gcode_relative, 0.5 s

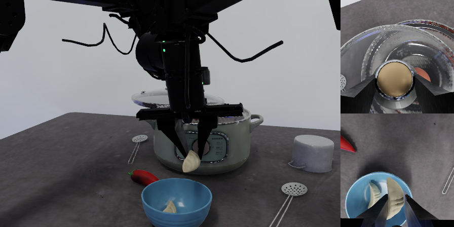R 267 -30 116, 15 -10 -98, 3 -99 11, 20. L 512 64 206, 59 -26 -77, -42 -91 -1, 47. Camera -201 -127 306, 93 27 -24, 28 -96 0

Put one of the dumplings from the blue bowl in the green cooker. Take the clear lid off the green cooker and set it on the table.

T1 G91 G1 X57.2 Y-7.7 Z28.5 A2.2 B-3.6 C8.9 S0.0
T2 G91 G1 X-1.2 Y61.8 Z-1.6 A-0.1 B0.3 C5.9 S1.5
